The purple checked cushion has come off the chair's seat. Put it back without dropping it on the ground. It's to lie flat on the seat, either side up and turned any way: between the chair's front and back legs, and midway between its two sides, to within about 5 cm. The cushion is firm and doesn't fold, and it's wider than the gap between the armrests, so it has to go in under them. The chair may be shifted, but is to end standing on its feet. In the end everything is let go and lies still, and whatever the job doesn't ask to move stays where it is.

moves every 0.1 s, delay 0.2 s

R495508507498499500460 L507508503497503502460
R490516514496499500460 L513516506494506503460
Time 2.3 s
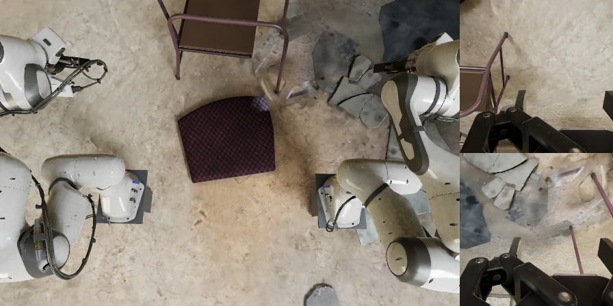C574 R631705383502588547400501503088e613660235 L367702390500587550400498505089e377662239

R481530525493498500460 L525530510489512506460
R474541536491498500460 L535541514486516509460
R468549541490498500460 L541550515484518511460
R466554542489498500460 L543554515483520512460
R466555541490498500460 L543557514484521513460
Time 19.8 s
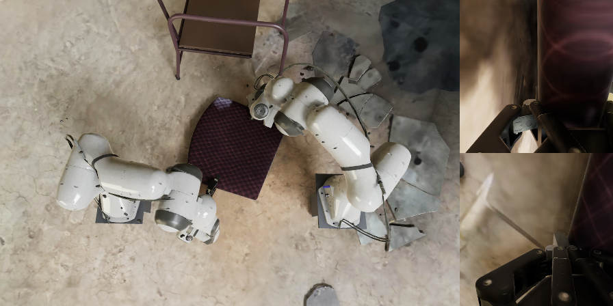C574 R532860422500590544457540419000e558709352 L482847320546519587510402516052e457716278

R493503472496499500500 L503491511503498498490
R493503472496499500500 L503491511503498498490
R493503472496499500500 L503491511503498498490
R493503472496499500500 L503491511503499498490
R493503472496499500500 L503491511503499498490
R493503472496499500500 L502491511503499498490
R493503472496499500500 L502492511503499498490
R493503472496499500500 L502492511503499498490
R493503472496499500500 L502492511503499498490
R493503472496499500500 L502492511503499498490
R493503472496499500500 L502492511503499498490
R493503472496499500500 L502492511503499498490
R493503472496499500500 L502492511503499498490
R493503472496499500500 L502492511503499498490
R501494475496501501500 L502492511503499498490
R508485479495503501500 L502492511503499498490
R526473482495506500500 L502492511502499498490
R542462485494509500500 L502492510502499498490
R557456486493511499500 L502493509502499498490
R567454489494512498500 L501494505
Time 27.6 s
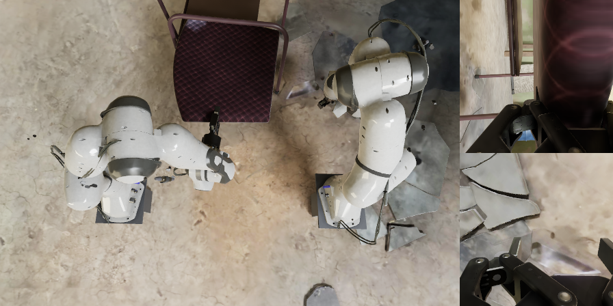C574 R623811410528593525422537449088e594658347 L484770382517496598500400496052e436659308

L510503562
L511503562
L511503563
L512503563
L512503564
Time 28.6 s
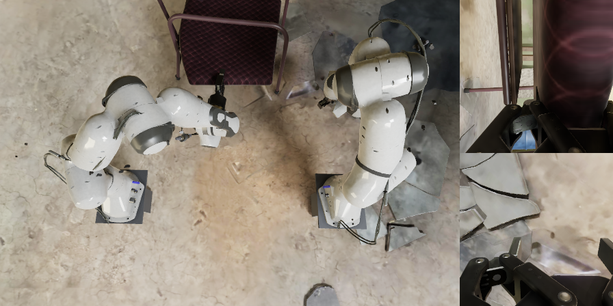C574 R623811410528593525422537450088e594658347 L490771429517496599500400496052e437667328

L514505566
L514506562
L513507557
L513510548
L512513541
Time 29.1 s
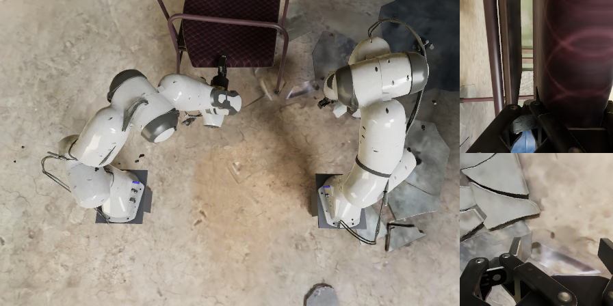C574 R623811410528593525422537450088e594658347 L492772450516496599500400496052e438674337

L512518528
L511521518
L510522510
L510520506
L509516505
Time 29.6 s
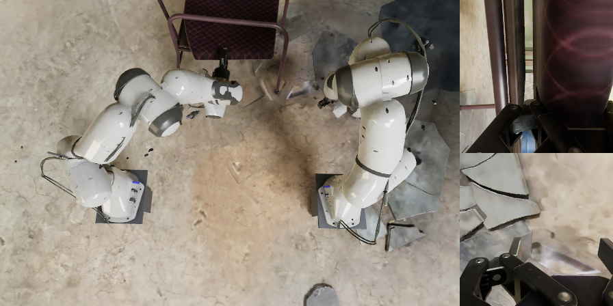C574 R623811410528593525422537450088e594658347 L493777461516496599500400496052e439682343

L508512505
L507507504
L507503504
L506501504
L505500504
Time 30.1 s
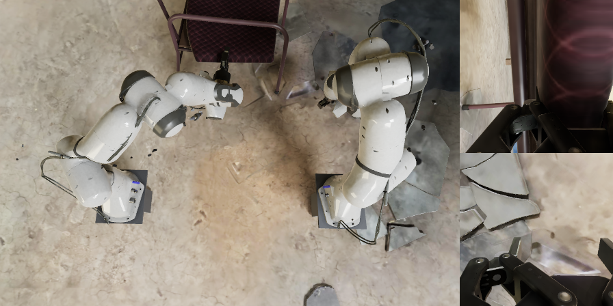C574 R623811410528593525422537450088e594658347 L494782461516497599502400496052e440686344

L505500503
L505501503
L504501503
L503502502
L501502501
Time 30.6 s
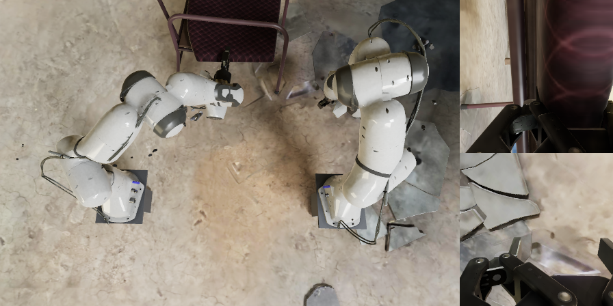C574 R623811410528593525422537450088e594658347 L495782462517496599501400496052e440687344

hold
hold
hold
hold
hold
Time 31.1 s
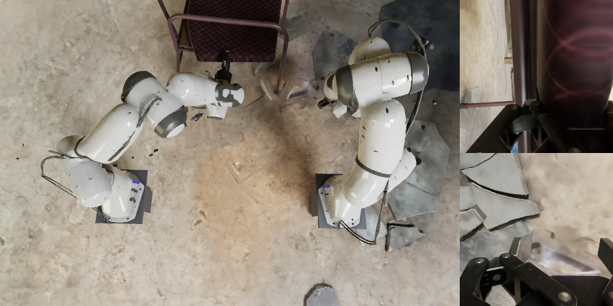C574 R623811410528593525422537450088e594658347 L496782462517496598501400496052e441688344

L500499500500500500537
L500499500500500500537
L500499500500500500537
L499502498499500500529
L497507496498501501519
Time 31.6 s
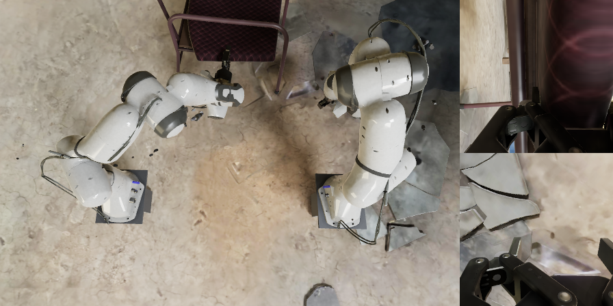C574 R623811410528593525422537450088e594658347 L496781463517494598500400494065e441688344

L496509496497500501510
L496509496
L497508496
L498506497
L499503498
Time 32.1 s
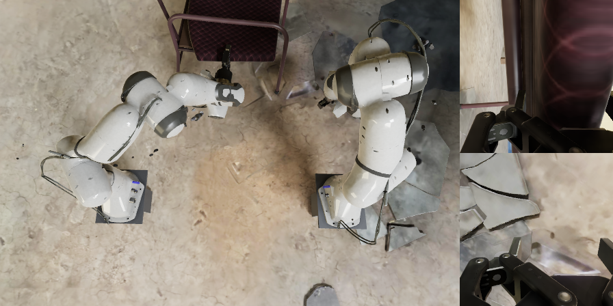C574 R623811410528593525422537450088e594658347 L496781463517494598500400494089e441688344

hold
hold
hold
hold
hold
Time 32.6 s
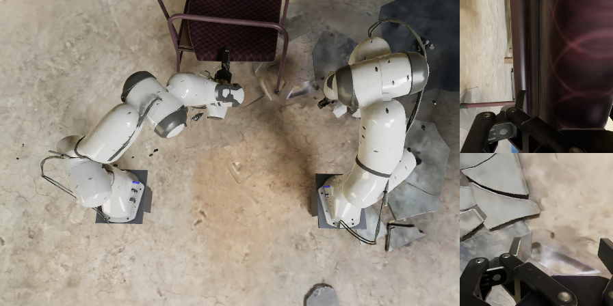C574 R623811410528593525422537450088e594658347 L495782462517496598500400496089e441688344

hold
hold
L498501492
L497501483
L495502468
L494500456
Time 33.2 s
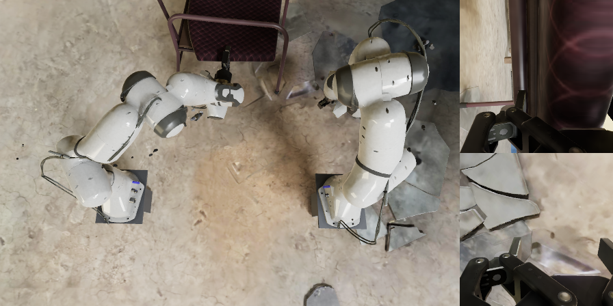C574 R623811410528593525422537450088e594658347 L495782462517496598500400496089e441687344

L491498443
L489497435
L486495431
L484494431503498500500
L484493442503498500500
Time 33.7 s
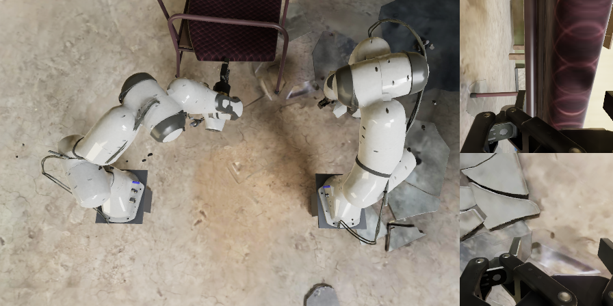C574 R623811410528593525422537450088e594658347 L494785442519498598500400498089e442681337

L485492453503498500500
L488491473503498500500
L490491488503498500500
L492491498503497499500
L493491502503497499500
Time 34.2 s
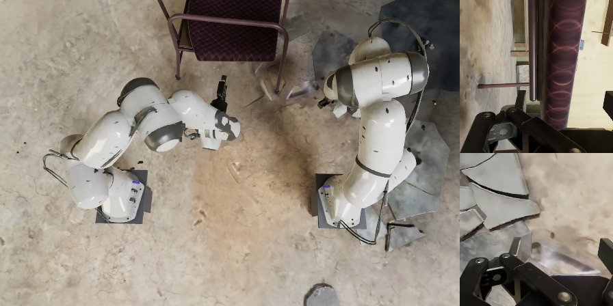C574 R623811410528593525422537450088e594658347 L491786425520498598501400498089e442676331

L494492502503497499500
L495493502503497499500
L496495502502498500500
L498497501
hold
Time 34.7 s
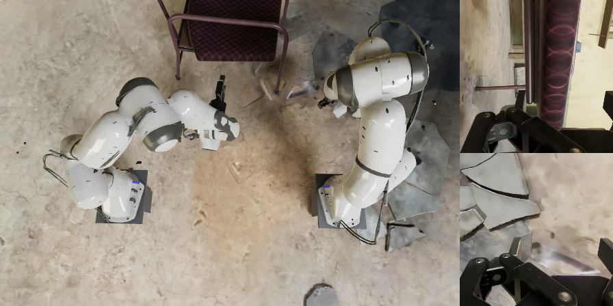C574 R623811410528593525422537450088e594658347 L489784425518496598500400496089e442675330

hold
hold
hold
hold
hold
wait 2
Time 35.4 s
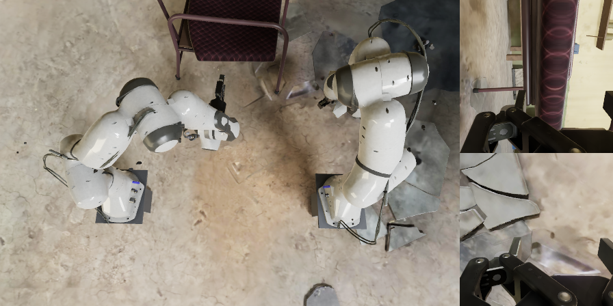C574 R623811410528593525422537450088e594658347 L489783425517496598500400496089e442675330

hold
hold
hold
hold
hold
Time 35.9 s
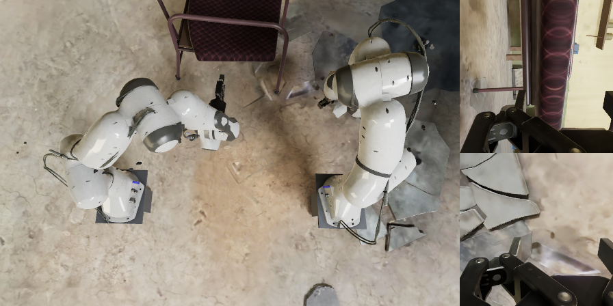C574 R623811410528593525422537450088e594658347 L489783425517496598500400496089e442675330

hold
hold
hold
hold
hold
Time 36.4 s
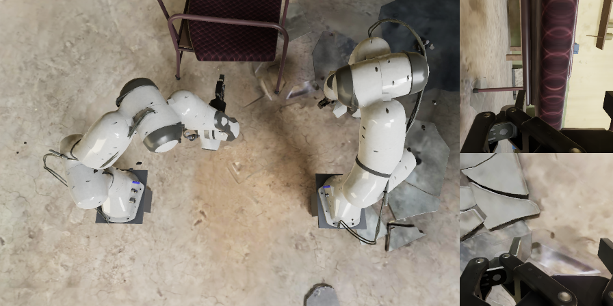C574 R623811410528593525422537450088e594658347 L489783425517496598500400496089e442675330

done
